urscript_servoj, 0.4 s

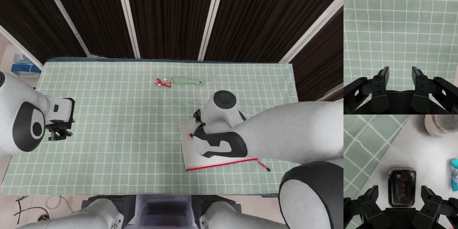R joints -25 11 30 -156 -20 165 24, 390 -184 41, 1 0 -100, -71 -71 -1, 75. L joints 11 -30 6 -162 4 131 55, 327 350 214, 0 0 -100, -100 -6 0, 41. Camera 155 -19 878, 33 -1 -94, 3 -100 2
servoj([-0.4365, 0.1874, 0.5239, -2.7220, -0.3524, 2.8718, 0.4226]) # right
rq_move(31) # right
servoj([0.1907, -0.5315, 0.1088, -2.8221, 0.0740, 2.2939, 0.9669]) # left
rq_move(133) # left

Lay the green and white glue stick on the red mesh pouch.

servoj([-0.5742, 0.1126, 0.6225, -2.5894, -0.1581, 2.6704, 0.0812]) # right
rq_move(48) # right
